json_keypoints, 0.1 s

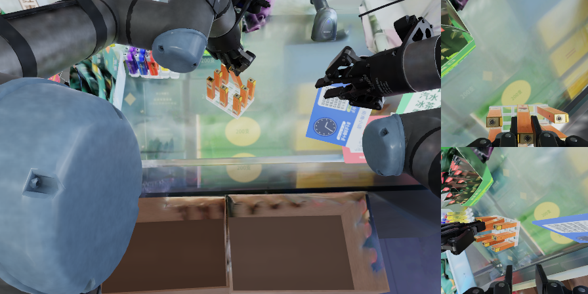R 474 -228 190, 34 55 -77, -39 -66 -64, 28. L 601 -60 97, 10 -25 -96, -63 -77 13, 18. Camera 71 -7 753, 45 -2 -89, -3 -100 1
{"right": {"points": [433.7, -293.5, 282.3, 483.9, -212.2, 205.8, 464.9, -243.8, 174.9]}, "left": {"points": [588.4, -30.5, 212.6, 588.7, -74.5, 99.4, 612.6, -45.4, 94.5]}}

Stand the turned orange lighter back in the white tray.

{"right": {"points": [433.8, -293.3, 282.6, 484.0, -211.9, 206.1, 464.8, -243.7, 175.0]}, "left": {"points": [586.9, -29.5, 206.3, 592.6, -66.3, 91.8, 605.3, -50.8, 89.2]}}
